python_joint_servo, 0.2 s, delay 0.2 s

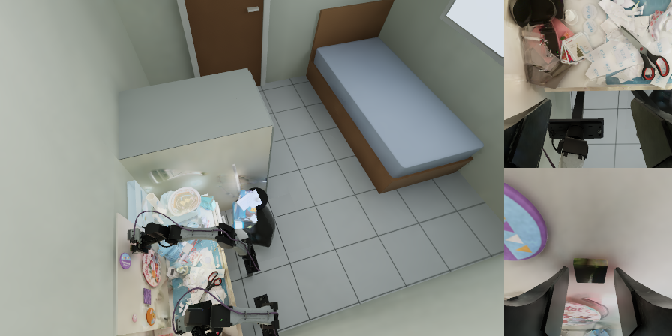R joints -18 108 103 -8 -17 -4, 560 -301 332, 98 -1 -21, -1 -100 0, 49. L joints -15 86 112 -87 -8 -12, 275 110 317, 48 1 -87, -2 -100 -2, 87. Camera 76 157 1583, -15 -50 -85, -96 28 0
right.servo_j([-0.308, 1.884, 1.806, -0.144, -0.295, -0.064])
right.gripper.move(0.049)
left.servo_j([-0.261, 1.505, 1.947, -1.525, -0.131, -0.210])
left.gripper.move(0.087)

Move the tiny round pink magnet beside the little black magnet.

right.servo_j([-0.311, 1.873, 1.817, -0.166, -0.298, -0.065])
right.gripper.move(0.050)
